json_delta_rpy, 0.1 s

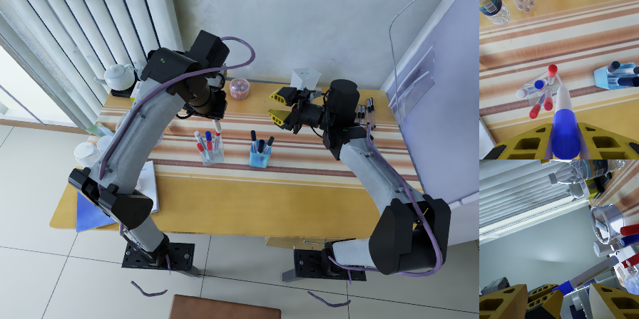R 372 -58 287, 44 88 -19, -34 -4 -94, 43. L 327 104 305, 42 -11 -90, -19 -98 3, 16. Camera -91 18 826, 47 1 -88, 5 -100 1

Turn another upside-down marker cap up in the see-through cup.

{"left": {"position": {"x": -0.4, "y": 0.2, "z": -0.5}, "rotation": {"roll": 0.1, "pitch": 0.0, "yaw": -0.4}, "grip": 0.13}}
